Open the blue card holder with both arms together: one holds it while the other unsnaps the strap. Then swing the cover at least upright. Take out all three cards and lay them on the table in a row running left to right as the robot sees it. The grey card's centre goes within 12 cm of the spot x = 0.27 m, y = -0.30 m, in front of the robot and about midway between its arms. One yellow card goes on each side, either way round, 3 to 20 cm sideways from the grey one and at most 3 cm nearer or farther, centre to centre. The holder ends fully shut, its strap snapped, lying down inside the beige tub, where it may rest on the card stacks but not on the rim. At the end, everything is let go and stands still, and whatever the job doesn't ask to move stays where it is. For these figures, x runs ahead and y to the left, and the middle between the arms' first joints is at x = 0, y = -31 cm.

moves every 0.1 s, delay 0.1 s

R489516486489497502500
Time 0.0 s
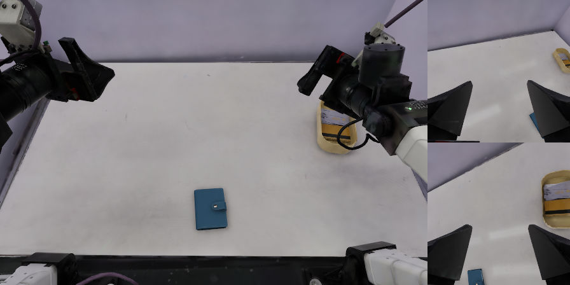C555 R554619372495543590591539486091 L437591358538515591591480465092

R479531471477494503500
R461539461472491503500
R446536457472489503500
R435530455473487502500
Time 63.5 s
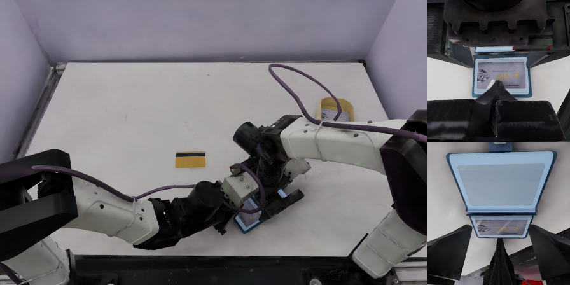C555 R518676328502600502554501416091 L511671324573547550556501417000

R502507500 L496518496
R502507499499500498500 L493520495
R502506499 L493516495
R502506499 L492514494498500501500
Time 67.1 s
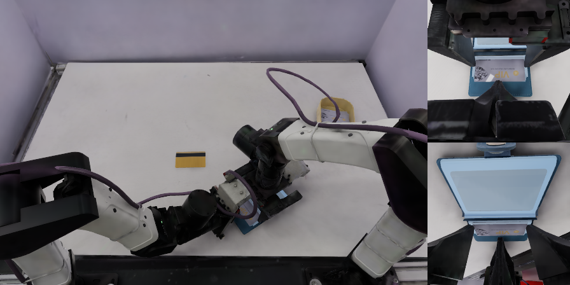C555 R518678328503600501554499416085 L510674323574543551557499418000

R510489502499498499500 L491514496498501506500
R513487502499497498500 L492514496498501506500
R515485503498497498500 L492514497498501506500
R521481505498496497500 L493514497498501506500
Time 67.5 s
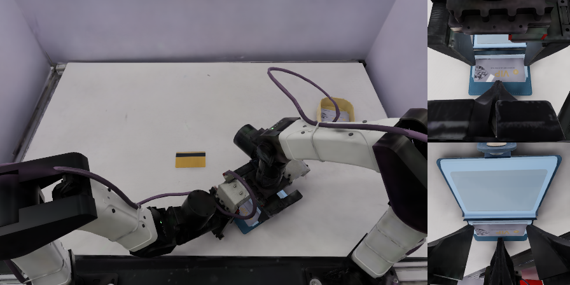C555 R518678328502600500554499416085 L510674323575543551557499418000

R526477507499496497500 L494514498498500506500
R532471511499495497500 L495512499498500505500
R533466514500493498500 L495512499498500505500
R527464533502485498500 L495512499498500505500
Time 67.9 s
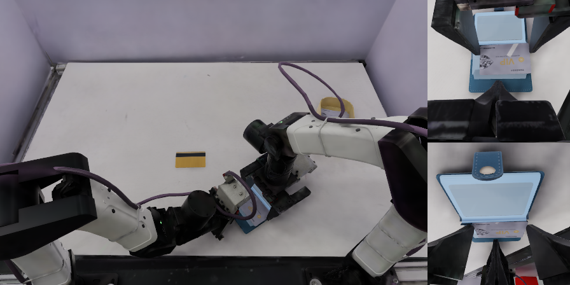C555 R526676329504600496556494417085 L510675322574543551557499418000

R515465548503477500500 L495512500498500505500
R499471560503468501500 L495512500498500505500
R491482563501463501500 L495512499498500505500
R486490558499460499500 L495512499498500505500
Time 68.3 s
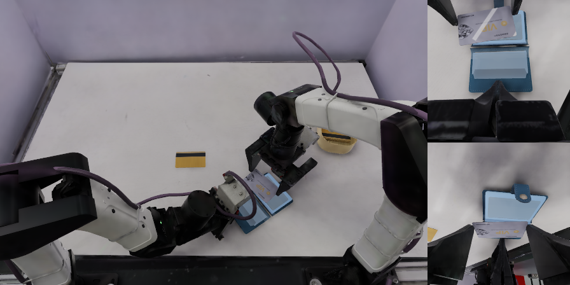C555 R527669346503600499573497431085 L510675322574543551557499418000

R483490556498458499500 L495512499498500505500
R474489551499458500500 L495512500498500505500
R467489546500458500500 L495512500498500505500
R461491532501460500500 L495512500498500505500
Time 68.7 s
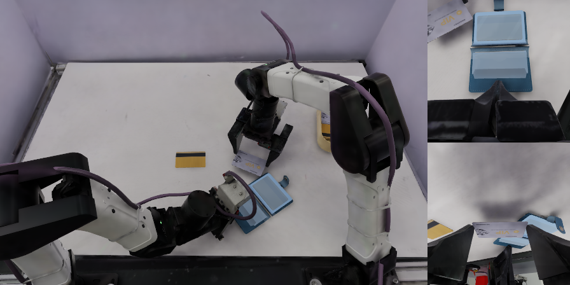C555 R518671364503600499592497462085 L510675322574543551557499418000

R456492520502461500500 L495512499498500505500
R462496511502466501500 L495512499498500505500
R470499511504471501500 L495512499498500505500
R484500510503483501500 L495512500498500505500
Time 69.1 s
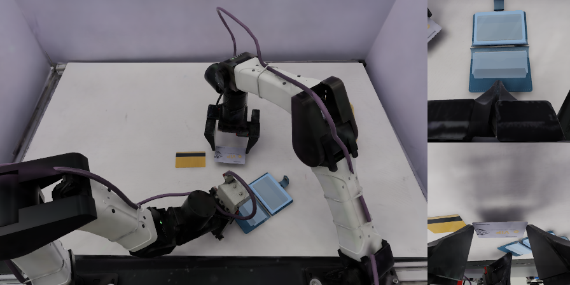C555 R504675369502600502600498496085 L510675322574544551557499418000

R493499510503492501500 L495512500498500505500
R497498510504498502500 L495512500498500505500
R497497511504499502500 L495512500498500505500
R497498510504499502500 L495512499498500505500
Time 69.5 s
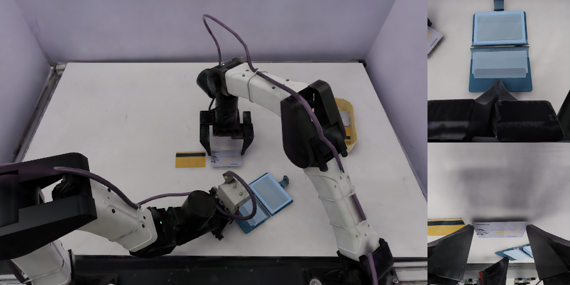C555 R503677369502600501600498502085 L510675322574544551557499418000

R499500508503499502500 L495512499498500505500
R501501505 L495512500498500505500
R502501503501499500500 L495512500498500505500
R502498504 L495512500498500505500
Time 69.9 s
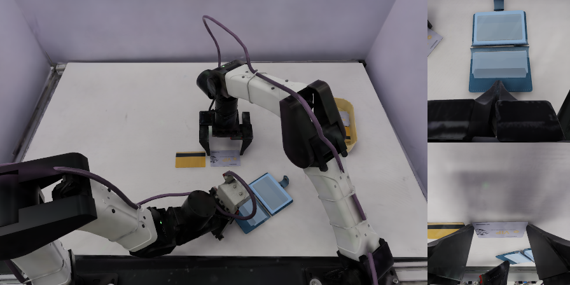C555 R503679370501600502600498502085 L510675322574544551557499418000

R502496504 L495512500498500505500
R501496504 L495512499498500505500
R502496504 L495512499498500505500
R501496505 L495512500498500505500
R501496504 L495512500498500505500
R501496504 L495512500498500505500
R500496504 L495512499498500505500
R500497504 L495512500498500505500
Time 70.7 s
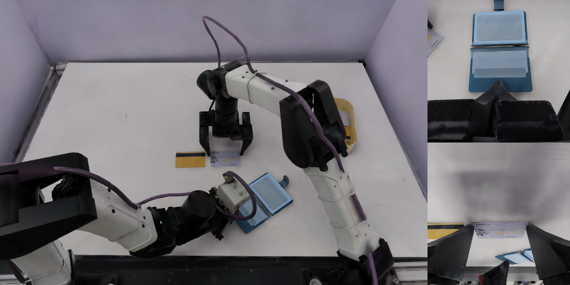C555 R503679370501600502600498503085 L510675322574544551557499418000

R499496503 L495512500498500505500
R499497503 L495512500498500505500
R499497503 L495512500498500505500
R499497502 L495512499498500505500
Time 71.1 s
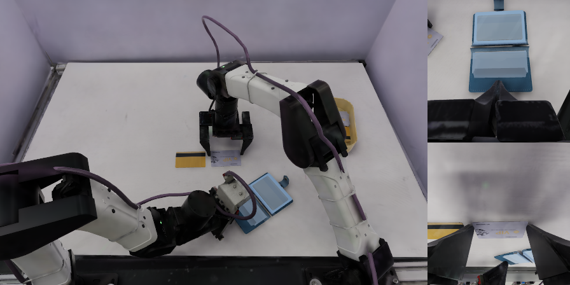C555 R503679370502600503600498504085 L510675322574544551557499418000

R499498501 L495512499498500505500
L495512500498500505500
L495512500498500505500
L495512500499500505500
L495512500498500505500
L495512500498500505500
R499499499500501501514 L495512500499500505500
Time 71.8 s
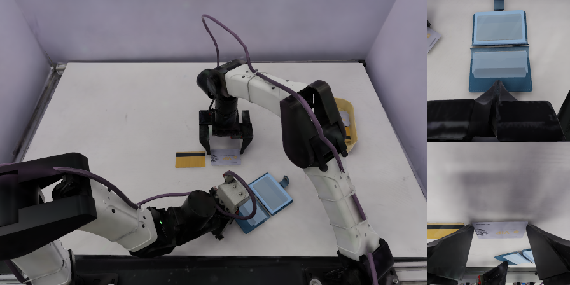C555 R503679370502600503600498504085 L510675322574544551557499418000

R499499499500501501508 L495512500499500505500
R499499499500501500507 L495512500498500505500
L495512500498500505500
L495512500498501505500
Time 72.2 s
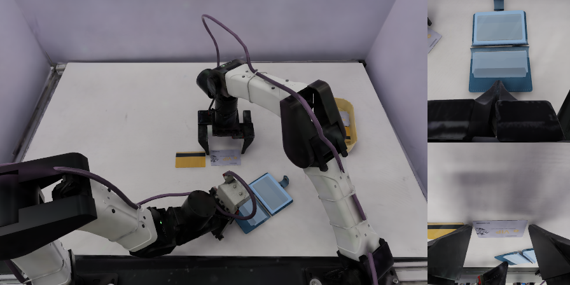C555 R503679370502600503600498504092 L510675322574544551557499418000

L495512500499500505500
R503491495498500499500 L495512500499500505500
R506484490496500498500 L495512500498500505500
R505474492496500498500 L495512500498501505500
